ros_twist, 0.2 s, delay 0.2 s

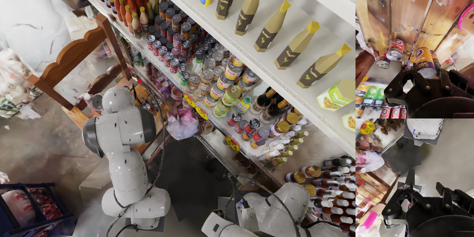R -69 -22 456, -2 9 -100, -98 -21 0, 72. L 543 471 146, 43 -12 -89, 28 96 0, 56. Camera 72 133 1335, 30 2 -95, 8 -100 0

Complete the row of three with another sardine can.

right_twist: {linear: {x: 0.000, y: 0.000, z: 0.000}, angular: {x: 0.00, y: 0.00, z: 0.00}}
right_gripper: {position: 0.071}
left_twist: {linear: {x: -0.023, y: -0.051, z: 0.033}, angular: {x: -0.01, y: 0.03, z: -0.16}}
left_gripper: {position: 0.016}
